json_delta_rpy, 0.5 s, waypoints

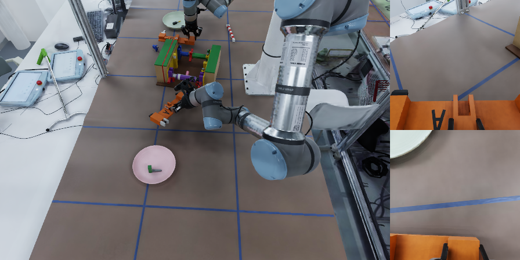R 456 -330 63, -4 -26 -97, -99 15 0, 41. L 523 307 85, 65 -28 -71, -53 -84 -15, 31. Camera 377 1112 1026, 3 -58 -82, -100 -4 0

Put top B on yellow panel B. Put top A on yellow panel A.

{"right": {"position": {"x": 0.9, "y": 0.8, "z": 1.2}, "rotation": {"roll": 0.2, "pitch": -0.1, "yaw": 0.0}, "grip": 0.00}, "left": {"position": {"x": 3.4, "y": -76.9, "z": 61.6}, "rotation": {"roll": 27.8, "pitch": -4.2, "yaw": -26.7}, "grip": 0.00}}
